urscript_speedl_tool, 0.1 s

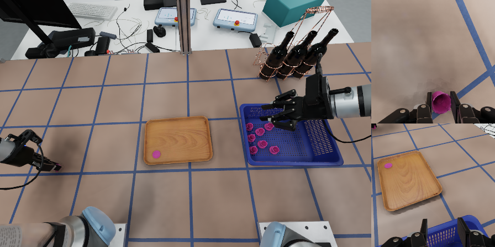R 250 486 252, -70 68 23, 32 0 95, 43. L -600 668 104, 26 95 -14, 83 -30 -47, 28. Camera 697, -4 91 41, 100 5 0

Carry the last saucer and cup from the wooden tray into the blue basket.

speedl(in_tool([0.000, 0.000, 0.000, 0.00, 0.00, 0.00]), a=5) # right
rq_move(128) # right
speedl(in_tool([0.000, 0.011, -0.037, 0.00, 0.00, 0.00]), a=5) # left
rq_move(200) # left
